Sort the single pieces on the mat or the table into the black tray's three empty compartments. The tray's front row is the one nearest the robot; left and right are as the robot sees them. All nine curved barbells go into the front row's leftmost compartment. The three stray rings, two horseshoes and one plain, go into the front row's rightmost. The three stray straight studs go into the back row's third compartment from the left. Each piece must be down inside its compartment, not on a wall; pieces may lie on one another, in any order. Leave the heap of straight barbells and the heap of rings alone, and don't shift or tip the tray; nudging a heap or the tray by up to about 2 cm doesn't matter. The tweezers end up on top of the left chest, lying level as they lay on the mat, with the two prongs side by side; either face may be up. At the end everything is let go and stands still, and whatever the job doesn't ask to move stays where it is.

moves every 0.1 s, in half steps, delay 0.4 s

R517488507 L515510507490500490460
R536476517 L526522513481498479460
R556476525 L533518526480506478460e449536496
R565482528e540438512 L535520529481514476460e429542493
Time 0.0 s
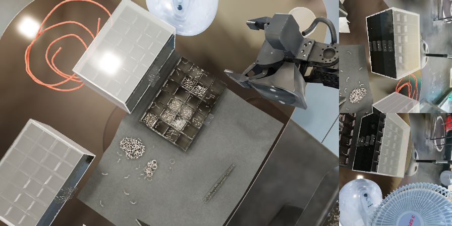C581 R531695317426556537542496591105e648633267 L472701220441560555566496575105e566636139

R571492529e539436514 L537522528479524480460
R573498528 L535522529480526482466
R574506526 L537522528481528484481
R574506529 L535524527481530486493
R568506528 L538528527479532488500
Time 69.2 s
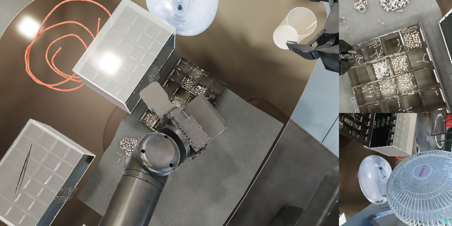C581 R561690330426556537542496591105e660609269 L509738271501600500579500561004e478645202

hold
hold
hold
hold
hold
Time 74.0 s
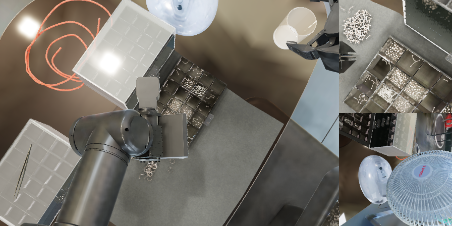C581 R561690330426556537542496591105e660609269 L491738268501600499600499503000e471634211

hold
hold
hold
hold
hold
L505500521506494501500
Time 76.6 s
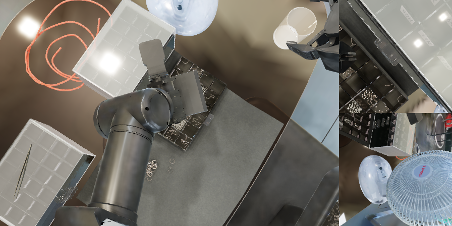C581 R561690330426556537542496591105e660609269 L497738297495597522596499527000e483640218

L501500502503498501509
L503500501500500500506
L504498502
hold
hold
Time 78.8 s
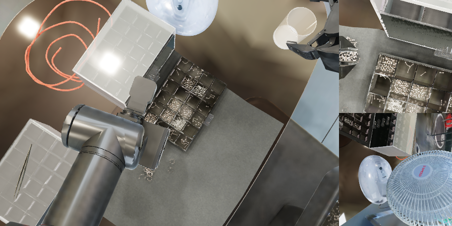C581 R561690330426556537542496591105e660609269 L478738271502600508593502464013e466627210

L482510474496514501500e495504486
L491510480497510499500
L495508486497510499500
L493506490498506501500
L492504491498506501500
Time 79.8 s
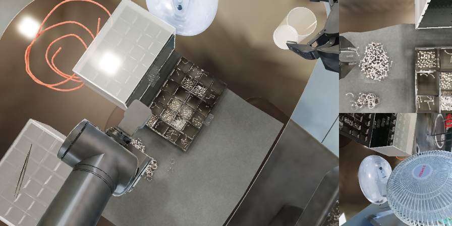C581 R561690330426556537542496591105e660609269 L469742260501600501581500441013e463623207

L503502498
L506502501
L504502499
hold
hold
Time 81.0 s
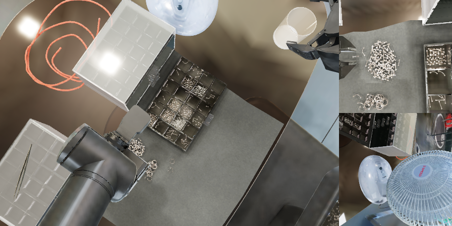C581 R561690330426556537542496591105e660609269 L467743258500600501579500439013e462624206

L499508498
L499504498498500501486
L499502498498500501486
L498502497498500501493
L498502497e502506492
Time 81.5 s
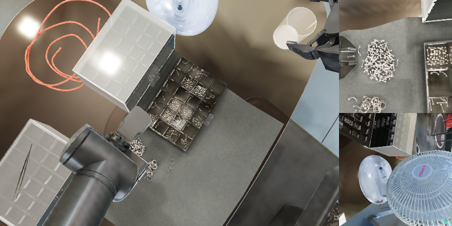C581 R561690330426556537542496591105e660609269 L468746258500600501579500438013e464626206

Le502506492
hold
L502486499
L501472497
L497456502
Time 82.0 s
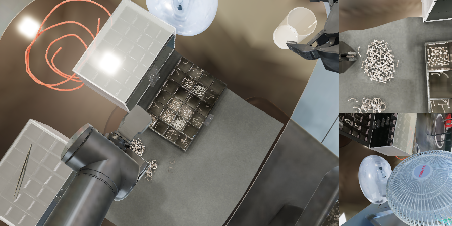C581 R561690330426556537542496591105e660609269 L467746258499600500578500438000e464626206

L496446508
L497462509
L497484509
L498496504
hold
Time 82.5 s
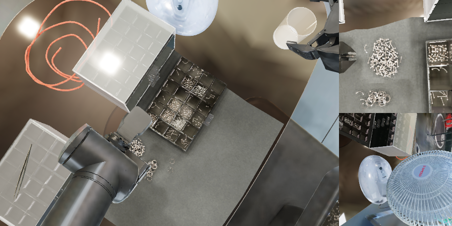C581 R561690330426556537542496591105e660609269 L468741257500600499579499438000e462624205

hold
hold
hold
hold
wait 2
L512500514502486499500
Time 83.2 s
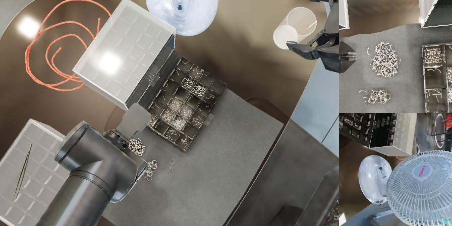C581 R561690330426556537542496591105e660609269 L467737258499600500579500438000e460621204

L521500527503472498500
L530500540505464497500
L530500543505460497500
L532498543505460497500
L531498544503458498500
L532500543505458497500
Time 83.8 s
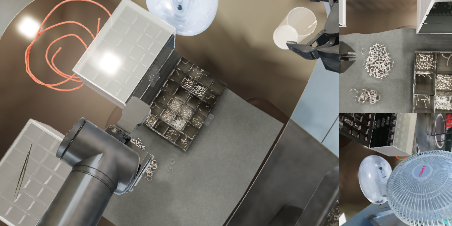C581 R561690330426556537542496591105e660609269 L470737261500600501586500449000e463625205

L532500543505460497500e542546512
L532500539504460495500
L537500543504458495500
L533500540504458495500
L536500541504458495500
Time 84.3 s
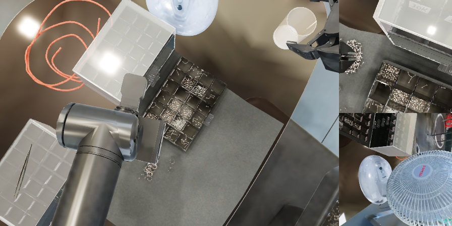C581 R561690330426556537542496591105e660609269 L477737272500600505598501483000e471634209

L532500539504458495500
L536502541504458495500e531516513
L532502539504458495500e528514509
L529502538503460498500
L531504534503462498500
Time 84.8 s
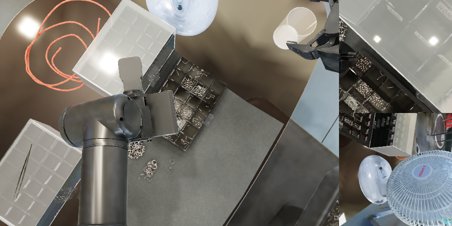C581 R561690330426556537542496591105e660609269 L485736283500600509598499519000e482644212

L529504531502468496500
L523504523502476496500
L506504508501488502500
L506504508501490502500
L510506510500486500500
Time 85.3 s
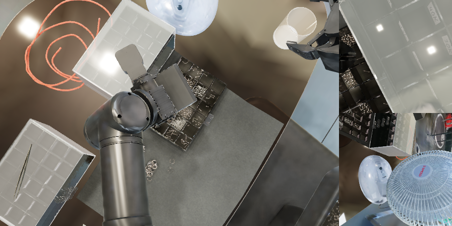C581 R561690330426556537542496591105e660609269 L493736293499599512585495552000e491648215

L510506510500488500500
L504506509500490500500
L504504509500490500500
L503506508501486502500
L505506507501484502500
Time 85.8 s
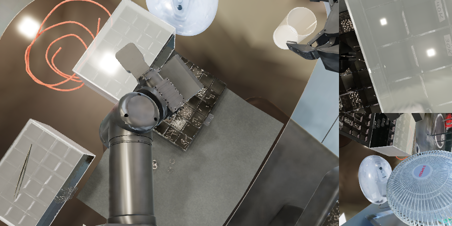C581 R561690330426556537542496591105e660609269 L496737296498599513577493563000e491648215

L508504504500490500514
L503500501500498500510
L497498499498500501507
hold
hold
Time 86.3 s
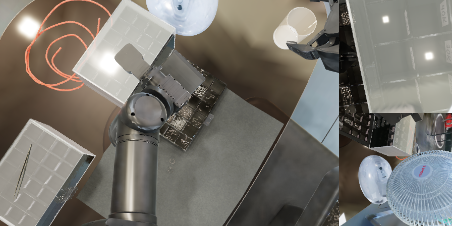C581 R561690330426556537542496591105e660609269 L498739299497599514569492572001e491648216

hold
hold
L490494475499486498510
L482486449498470497510
L482492435497464495507
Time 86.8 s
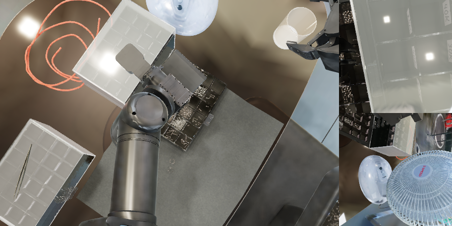C581 R561690330426556537542496591105e660609269 L498738299497599513569492572009e491648215

L487494439498466494500
L486498437498466494500
L482500435497464495500
L483500437497464495500
L483498437498464497500e502508433
L482502435498464497500e501506434
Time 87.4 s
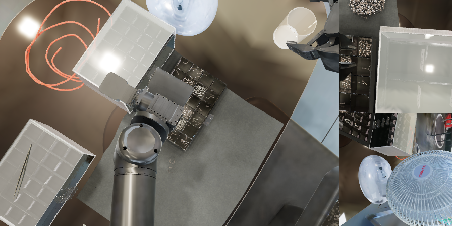C581 R561690330426556537542496591105e660609269 L493737286496599509550494586018e489653202

L482504435497466495500
L484510435497466495500
L481512445498468497500
L490510461498478497500
L493508469498482497500
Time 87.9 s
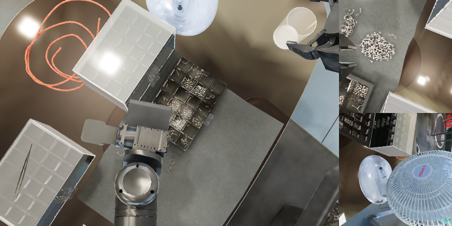C581 R561690330426556537542496591105e660609269 L486738268496600504516496599018e490656183

L492508471499484498500
L492510471499486498500
L494506480501488497500
L494504485501490497500
L496502491500494500500
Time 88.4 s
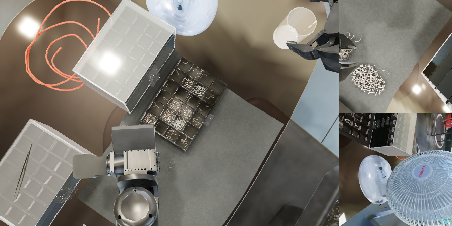C581 R561690330426556537542496591105e660609269 L483740256498600501493499600018e493657174

L496504491500494500500e491494494
L496504491500494500500e488494494
L496504488498494501500
L498502490500494500500
L499504491
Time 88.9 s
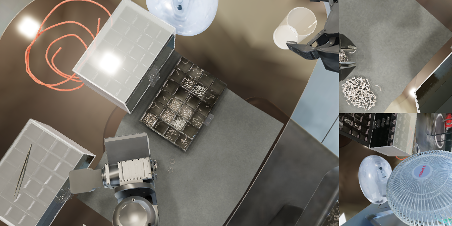C581 R561690330426556537542496591105e660609269 L481742252500600501485499599018e494657171

L499502496
hold
hold
hold
hold
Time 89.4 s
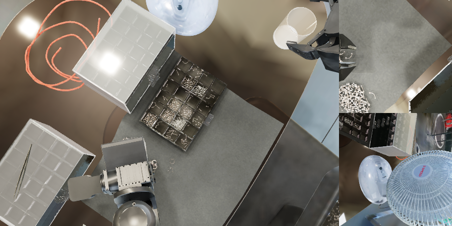C581 R561690330426556537542496591105e660609269 L481743249499600500481500598018e493656169

L499504498500486500500
L498508497499474498500
L501510497501476497500
L499510496500480500500
L501512497500488500500
L502514499
L499512498
L502508499
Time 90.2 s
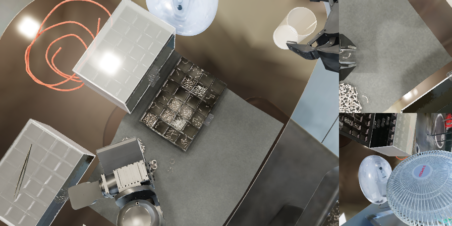C581 R561690330426556537542496591105e660609269 L480744249500600500466500594018e496658169

L501502502500500500481
L500502500500500500481e490496502
L500502500500500500489e490496502
L502502499498502501493
L502502499500500500493
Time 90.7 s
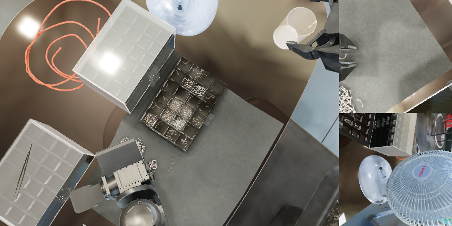C581 R561690330426556537542496591105e660609269 L480746249500600500463500593014e498658170

L502502499499500498493
L502488499
L501474497
L499456503
L499446503
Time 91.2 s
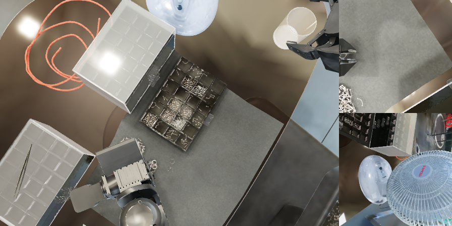C581 R561690330426556537542496591105e660609269 L480746249500600500463499593007e497658170

L498464504
L498486504
hold
hold
hold
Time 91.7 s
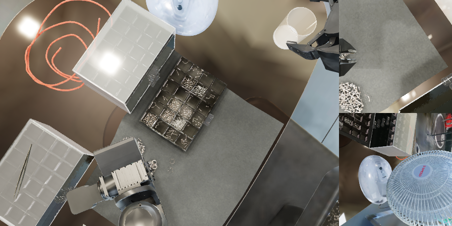C581 R561690330426556537542496591105e660609269 L481738248501600499463501593007e495657168

hold
L512498514501514502493
L526498523501526502493
L537500533500536500493
L538500534500538500493
L538500534500538500493
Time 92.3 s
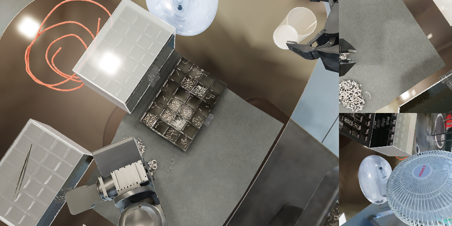C581 R561690330426556537542496591105e660609269 L481737249500600500464500593007e495657168

L537502533500538500493
L538500534500540500493e477492538
L538500534498540501493e475490541
L538500534499540503493
L538502534500540500493
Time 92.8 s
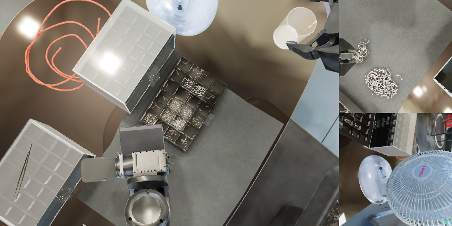C581 R561690330426556537542496591105e660609269 L490737257500600500495500600007e492656174

L535504529500536500493
L528504527500530500493
L524504520500524500493
L511502512500512500493
L508504509500510500493
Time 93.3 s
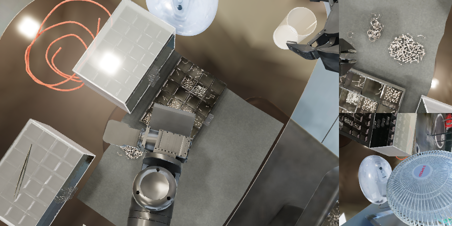C581 R561690330426556537542496591105e660609269 L500737265500600500530500595007e488655183

L511506509500514500493e486488522
L512506511500514500493e485488525
L507506510499512503493
L510506508500510500493
L510506508500510500493
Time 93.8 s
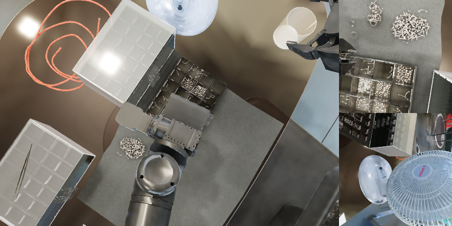C581 R561690330426556537542496591105e660609269 L505738269501600500545500589007e487654190

L507506507500510500493
L506502505500506500514
L501500502500502500509e488490508
L500500500500500500506e489492505
hold
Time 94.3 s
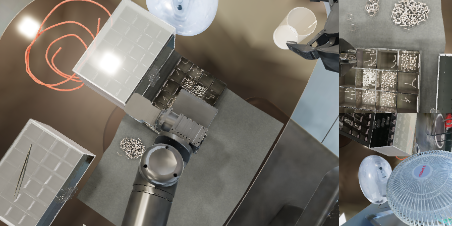C581 R561690330426556537542496591105e660609269 L507739271500600500553500585007e486653194

hold
hold
hold
L496494491500516500509
L494488480500530500509
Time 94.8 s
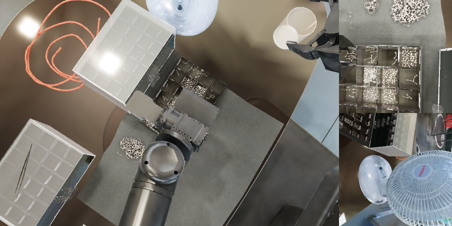C581 R561690330426556537542496591105e660609269 L508739272501600500555500584015e484651196

L488490476501534502507
L490494475501536502500
L488500472500536500500
L488502472500536500500
L486506473499536503500
L489508474499536503500
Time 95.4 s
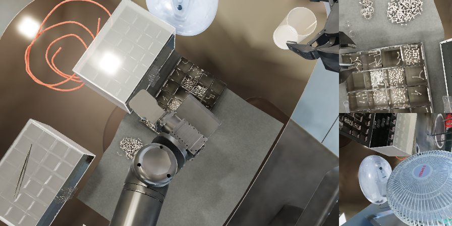C581 R561690330426556537542496591105e660609269 L507737269501600500568499574023e481649195

L489508474500536500500
L488510472500536500500
L486512473498534501500
L488510476498530501500
L491508484499522503500
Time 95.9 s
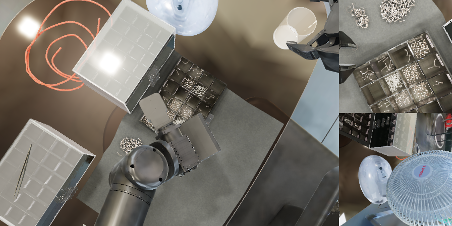C581 R561690330426556537542496591105e660609269 L505738261501600501590499544024e475644196

L494506487501518502500e499500498
L496506488500516500500
L498504490499514498500
L496504491500516500500
L495506489500516500500
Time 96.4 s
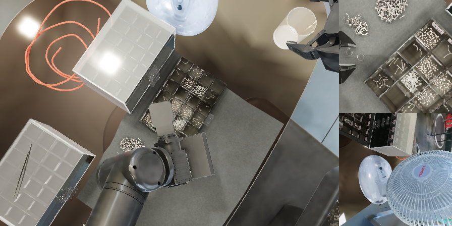C581 R561690330426556537542496591105e660609269 L502741256500600500598500520024e472640197

L498506490500516500500
L498502494498508501500
hold
hold
hold
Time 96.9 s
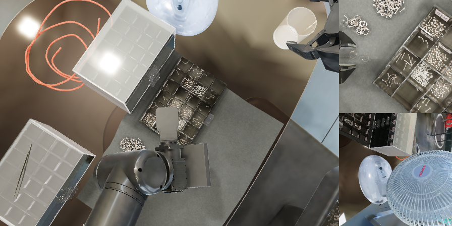C581 R561690330426556537542496591105e660609269 L502742253501600500600499507024e471640197

hold
L496508501
L494516499
L496518498
L502516499
L504510499
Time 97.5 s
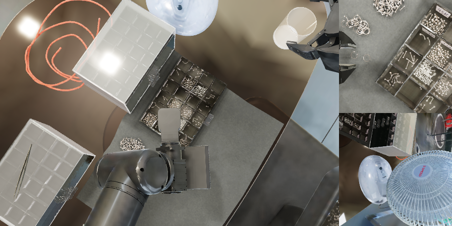C581 R561690330426556537542496591105e660609269 L502743252500600500600500503024e471639198

L502508499
L502504499502500499476
L502502499502500499476
L504502499500500500485
L504502499500500500488
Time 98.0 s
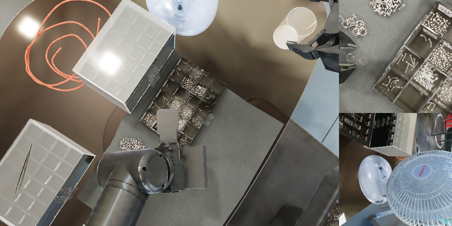C581 R561690330426556537542496591105e660609269 L501746252500600500600500503024e472640199

L503502498500500500488
L503502498500500500488
L503488498
L503474498
L501456502
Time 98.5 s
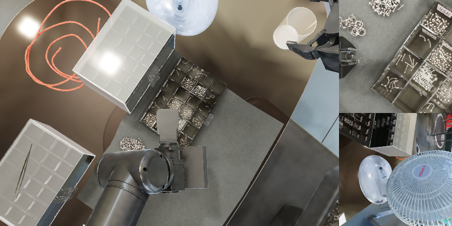C581 R561690330426556537542496591105e660609269 L501746253500600500600500503012e472640198

L496446508
L496464508
L497486507
L497496502e504506495
L497496502
L498498504
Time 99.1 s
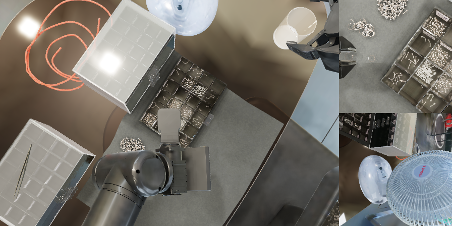C581 R561690330426556537542496591105e660609269 L502739251500600499600500503012e469638196

hold
hold
L517496515506500498490
L537494525512500499490
L553492534513500498490
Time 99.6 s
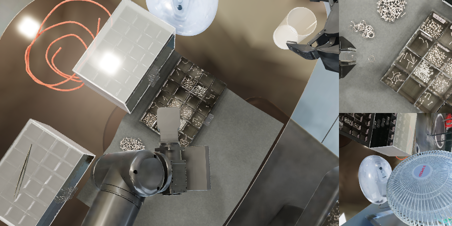C581 R561690330426556537542496591105e660609269 L501738252500600500600500503012e470638196

L559492539515502497490
L555494547516500499490
L550496548516500499490
L546498553516500499490
L543498555516500499490e531526510
L541500556518500497490e533526509
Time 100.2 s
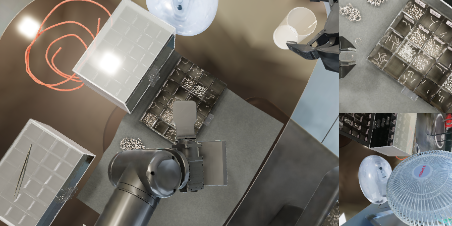C581 R561690330426556537542496591105e660609269 L511736260500599511600499503012e472641196

L539500553515498497490
L536500555515498497490
L537502557516500499490
L538502554514500500490
L541504552513500498490
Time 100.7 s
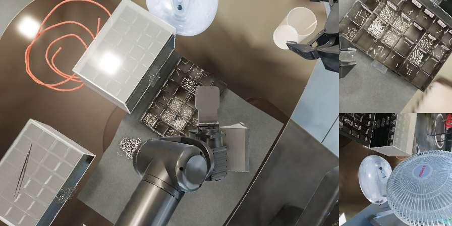C581 R561690330426556537542496591105e660609269 L522735274501597526600498502012e479646200

L536504553516500499490e541522513
L535504551516500499490e541522510
L525502529508498497490
L512500531506498498490
L506502537509498499490
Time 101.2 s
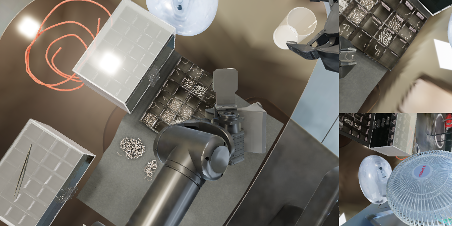C581 R561690330426556537542496591105e660609269 L531735290502592540600497502012e486649206

L510502539510500500490
L505504518
L496508512503500501490
L489510512504500499490
L487510514e508506494
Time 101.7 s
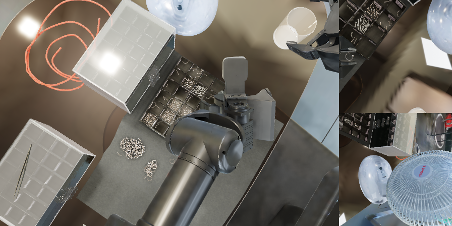C581 R561690330426556537542496591105e660609269 L536734300503587549600496502012e492652209

L488506511503500501490e509506496
L492504510503498498490
L494504509
L492508506503498501490
L492506510
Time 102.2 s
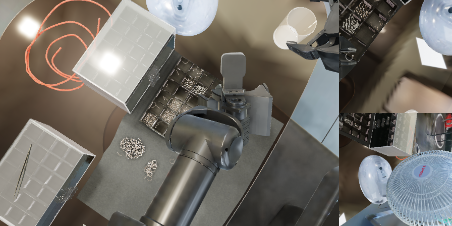C581 R561690330426556537542496591105e660609269 L534736304503585552600496501012e493652210

L496508505
L498504501502500499514
L499502498502500499509
L501502497500500500507
hold
